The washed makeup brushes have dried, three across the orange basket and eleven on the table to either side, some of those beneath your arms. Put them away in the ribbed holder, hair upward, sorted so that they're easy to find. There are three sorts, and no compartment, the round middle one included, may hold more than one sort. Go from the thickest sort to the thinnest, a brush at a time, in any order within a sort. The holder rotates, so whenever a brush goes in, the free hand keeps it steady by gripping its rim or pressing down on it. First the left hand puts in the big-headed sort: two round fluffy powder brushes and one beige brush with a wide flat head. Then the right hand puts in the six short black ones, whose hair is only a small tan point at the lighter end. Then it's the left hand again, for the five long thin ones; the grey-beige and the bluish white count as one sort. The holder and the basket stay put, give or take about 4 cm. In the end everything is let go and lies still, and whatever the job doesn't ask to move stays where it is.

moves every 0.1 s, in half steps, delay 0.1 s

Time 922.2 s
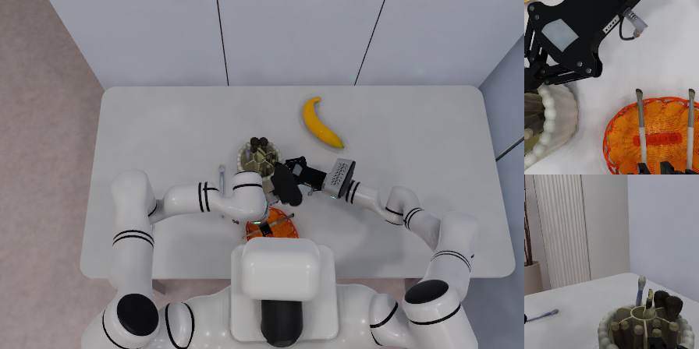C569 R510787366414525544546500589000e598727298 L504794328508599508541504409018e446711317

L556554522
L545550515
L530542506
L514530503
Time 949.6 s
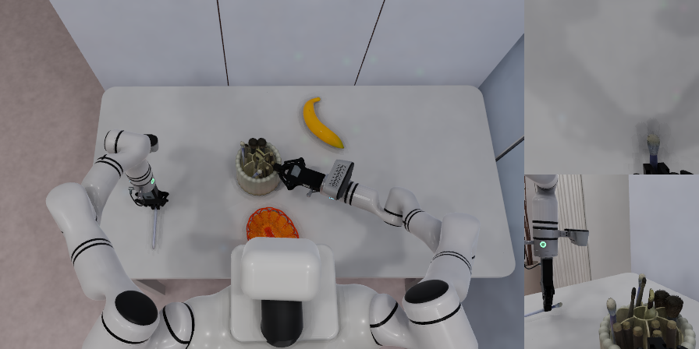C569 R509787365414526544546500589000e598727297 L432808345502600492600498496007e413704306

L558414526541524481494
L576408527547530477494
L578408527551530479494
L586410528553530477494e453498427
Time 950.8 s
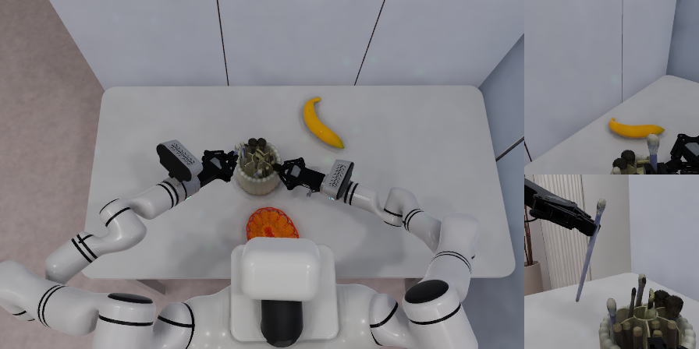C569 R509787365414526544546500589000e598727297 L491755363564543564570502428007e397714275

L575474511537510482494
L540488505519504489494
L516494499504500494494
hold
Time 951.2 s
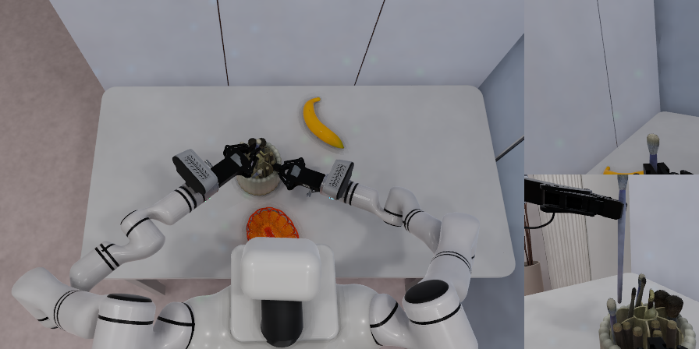C569 R509787365414526544546500589000e598727297 L501751364570527566567507426007e402723273

hold
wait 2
R502506500 L500512498
R504510500 L498524500
R502508500 L492558501
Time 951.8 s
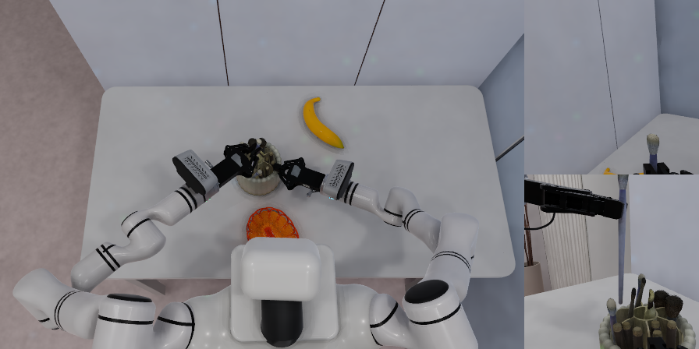C569 R509786366414525544546500589000e598727297 L501754364570527566567507426007e403723273

R502508498 L490580503
R502508498 L486596503
R502508500 L488594505
R502508500 L492576503
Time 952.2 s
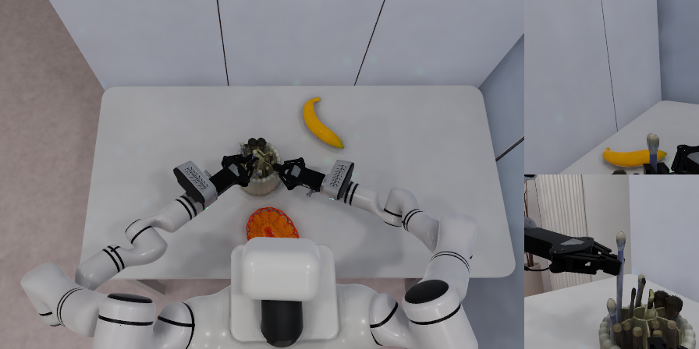C569 R509787366414525544546500589000e597728297 L497773364569528567568507427007e405724275

R504508500 L498554502
R504508500 L502526502
R504508500 L502512500
R504508500 L504502502500502500514
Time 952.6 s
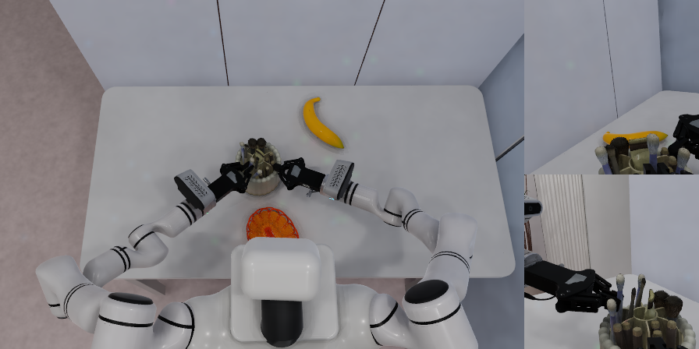C569 R509787366414524544546500589000e597728297 L496780365570527567568507427007e408726278

R504508500 L502508500500502500512
R504508500 L496502494500500500510
R504508500 L489500487
R504508500 L472492476
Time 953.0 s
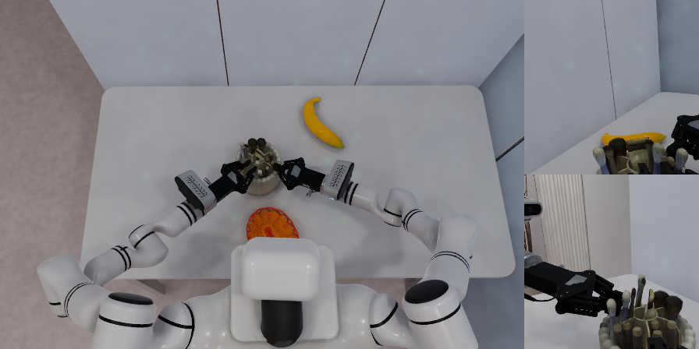C569 R509786366414524544546500589000e597728297 L497781363570527566567506426018e406725277

R504508500 L456488467
R502498500 L449480457500500502532
R502490500 L445476453500500504532
R517474491 L443474452500500504522
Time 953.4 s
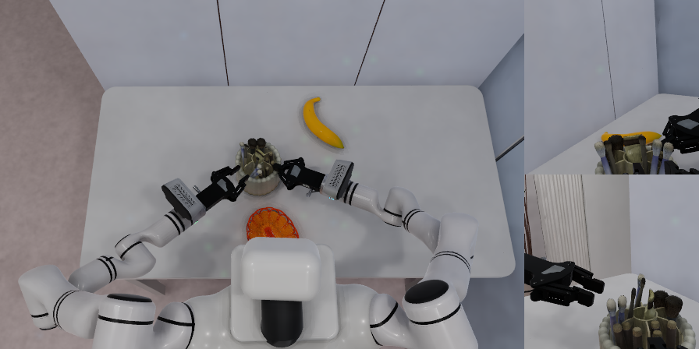C569 R509787366414526544546500589000e600726297 L488776356570526566567507426044e400720271

R533458484 L441476452500500502506
R551454479502500502540 L449482459e468452476
R560458474502500502540 L460486469
R558462474500500502540 L477492485
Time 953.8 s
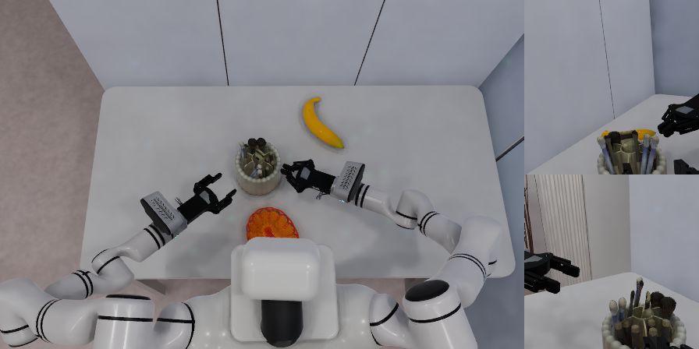C569 R518781361415527544546500589028e608721293 L479771347570526566567507426049e394712266

R551466477500500504521 L488500495
R535474484502500504508e526486472 L496502498
R521478487
R503480492
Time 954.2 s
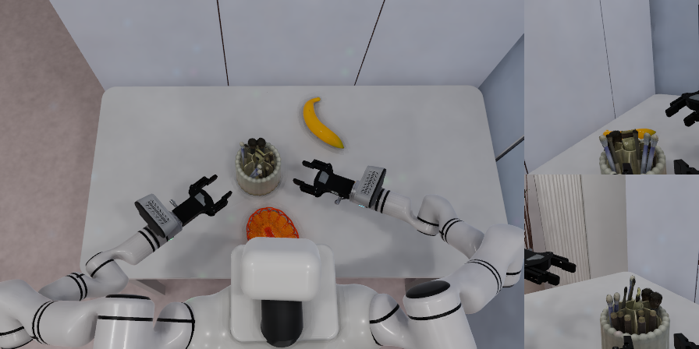C569 R527778357415527545546500589049e614718289 L478771347570527566567508426049e393710265

R498484496
R494484500
R494484500
R494484500
R494486500
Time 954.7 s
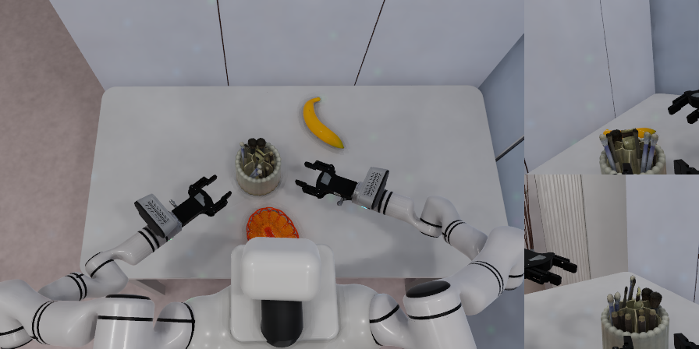C569 R527777357415527544546500589049e615717288 L478771347570527566567507426049e393710265

R496490500
R496492500
R498494500
hold
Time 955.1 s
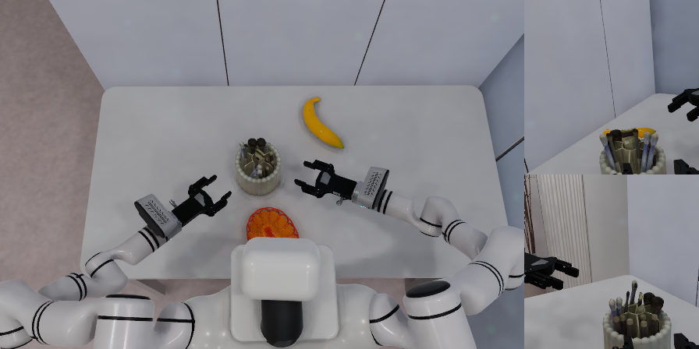C569 R526776357414526544546500589049e615717288 L478771347570527566567507426049e393710265

hold
hold
hold
hold
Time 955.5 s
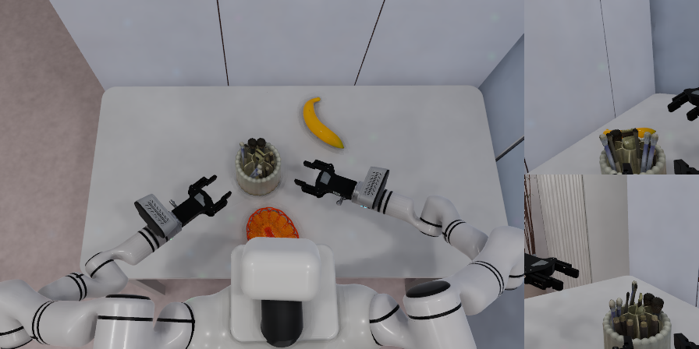C569 R527776357414526544546500589049e615717288 L478771347570527566567507426049e393710265

hold
hold
hold
hold
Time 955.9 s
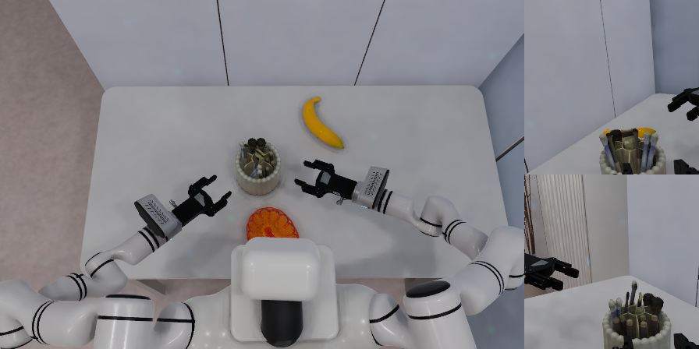C569 R527776357414526544546500589049e615717288 L478771347570527566567507426049e393710265

hold
hold
hold
hold
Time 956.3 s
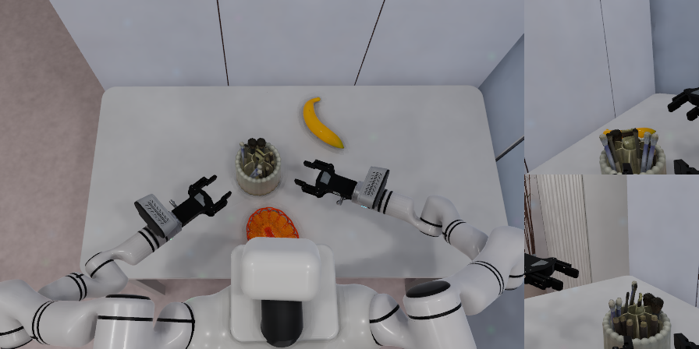C569 R527776357414526544546500589049e615717288 L478771347570527566567507426049e393710265

done
